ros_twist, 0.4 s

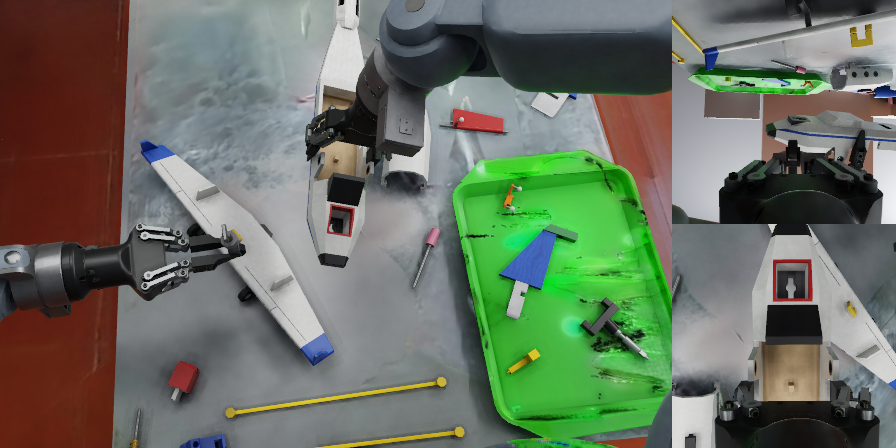R 510 -121 151, 18 27 -95, 39 87 32, 72. L 427 54 183, -18 -97 -13, 98 -18 -2, 16. Camera 113 41 900, 38 -16 -91, -38 -92 0

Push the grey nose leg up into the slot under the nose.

right_twist: {linear: {x: 0.000, y: 0.000, z: 0.000}, angular: {x: 0.00, y: 0.00, z: 0.00}}
right_gripper: {position: 0.031}
left_twist: {linear: {x: 0.007, y: -0.099, z: -0.121}, angular: {x: 0.40, y: -0.22, z: -0.26}}
left_gripper: {position: 0.000}
